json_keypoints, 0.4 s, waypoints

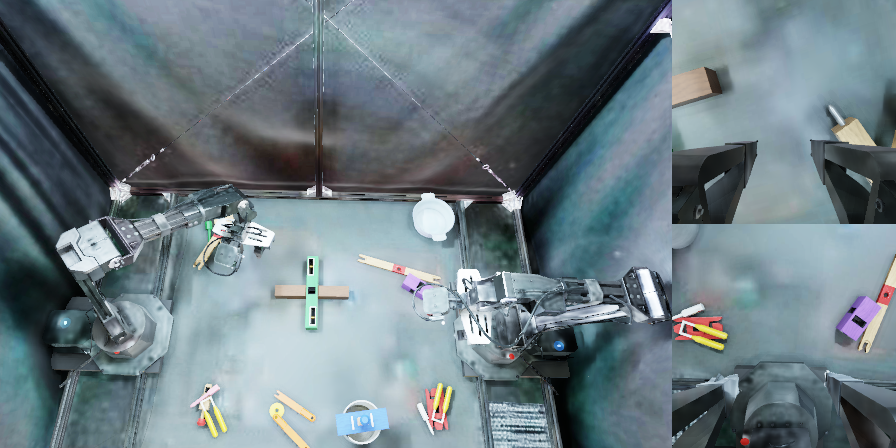R 0 -310 250, 0 14 -99, 100 3 1, 61. L 203 175 93, -23 3 -97, 28 96 -4, 41. Camera -253 -18 1228, 43 -3 -90, 1 -100 3
{"right": {"points": [0.3, -326.5, 369.2, -39.9, -311.1, 250.1, 40.9, -308.8, 250.5]}, "left": {"points": [230.9, 172.3, 209.3, 211.6, 204.7, 91.3, 194.8, 146.1, 93.8]}}

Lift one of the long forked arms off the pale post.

{"right": {"points": [2.4, -326.9, 369.1, -39.2, -311.4, 250.5, 41.5, -308.5, 250.0]}, "left": {"points": [237.0, 230.3, 210.9, 230.3, 260.5, 91.0, 210.0, 203.5, 93.1]}}
